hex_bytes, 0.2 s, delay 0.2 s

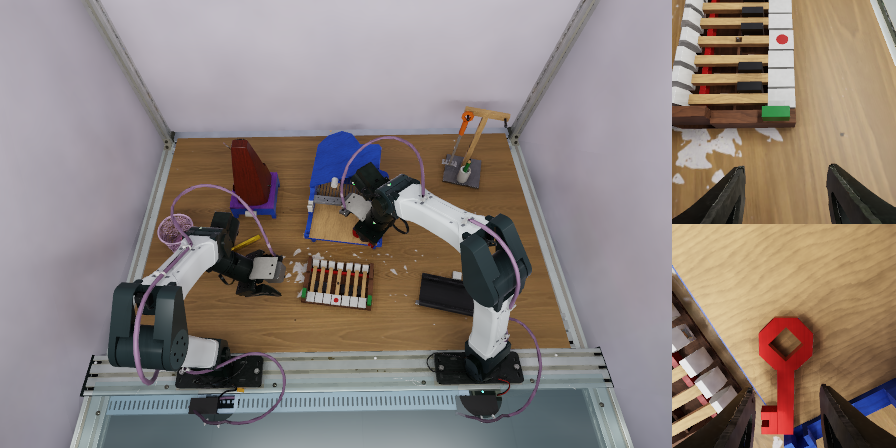R 77 879 473, -19 97 14, 60 0 80, 34. L -147 880 333, 70 71 -9, -12 -1 -99, 43. Camera 968, -1 87 50, 100 1 0

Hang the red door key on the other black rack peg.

8058027FD8008008009E0800800800800800800839
